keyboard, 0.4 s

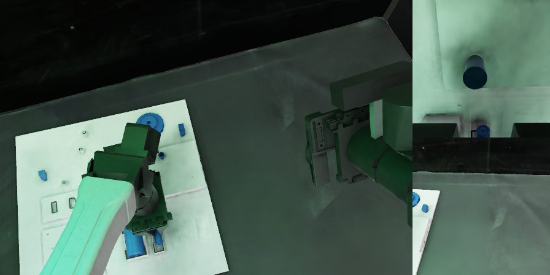R 176 520 224, -25 65 72, 95 0 33, 73. L -109 722 143, 3 100 6, 97 -5 23, 11. Camera 757, -2 91 42, 100 2 0

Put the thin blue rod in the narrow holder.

L> a1 f1 s1 i1 x11
